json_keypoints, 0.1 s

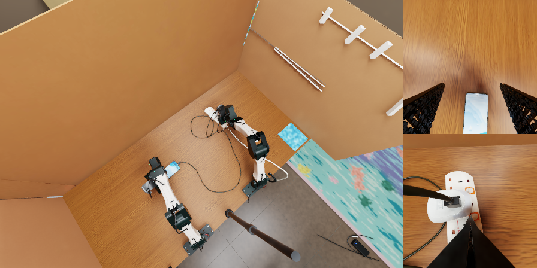R 531 -397 41, 64 -2 -77, -5 -100 -1, 0. L 427 263 113, 4 51 -86, 100 6 8, 96. Camera 200 76 1299, 23 -21 -95, -65 -76 1
{"right": {"points": [454.4, -393.7, 133.7, 531.3, -386.6, 41.3, 530.3, -406.6, 41.1]}, "left": {"points": [422.4, 201.0, 216.4, 484.6, 265.7, 117.9, 369.1, 259.3, 109.0]}}

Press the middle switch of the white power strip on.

{"right": {"points": [440.7, -391.3, 161.0, 519.1, -384.8, 69.9, 518.1, -404.8, 69.8]}, "left": {"points": [422.4, 201.0, 216.4, 484.8, 265.7, 117.9, 368.9, 259.3, 109.0]}}
